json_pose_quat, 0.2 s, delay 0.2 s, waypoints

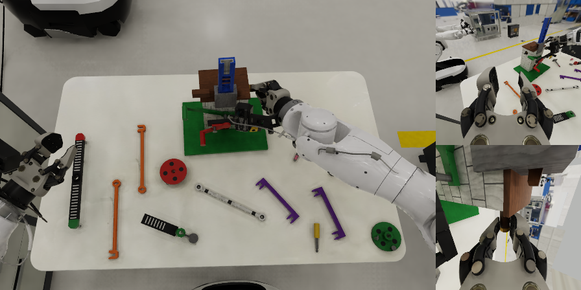R 662 -90 153, 80 37 -47, 50 2 86, 19. L 469 356 281, 80 -59 -3, -59 -80 0, 41. Camera 186 53 897, 39 -2 -92, -6 -100 0
{"right": {"position": [0.662, -0.090, 0.153], "rotation": [0.234, 0.529, 0.676, 0.456], "gripper": 0.019}, "left": {"position": [0.469, 0.356, 0.281], "rotation": [0.216, 0.682, -0.226, 0.661], "gripper": 0.041}}

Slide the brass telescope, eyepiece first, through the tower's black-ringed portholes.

{"right": {"position": [0.662, -0.082, 0.154], "rotation": [0.235, 0.535, 0.675, 0.450], "gripper": 0.016}, "left": {"rotation": [0.212, 0.684, -0.222, 0.662], "gripper": 0.040}}
